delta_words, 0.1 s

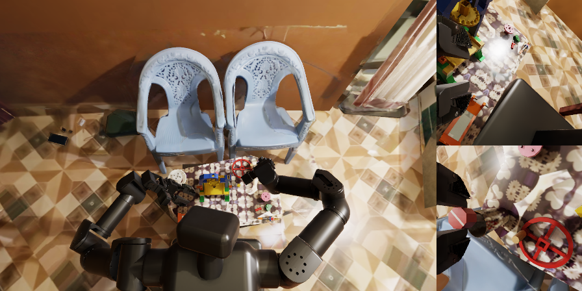R 260 1237 458, 23 90 38, -54 -21 82, 32. L -154 1178 261, 69 71 -18, -61 43 -66, 36. Camera 1405, -1 90 43, 100 1 0

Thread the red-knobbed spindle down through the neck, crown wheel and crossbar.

R up 32 away 2 tipaway 0 close 32 L right 0 open 1
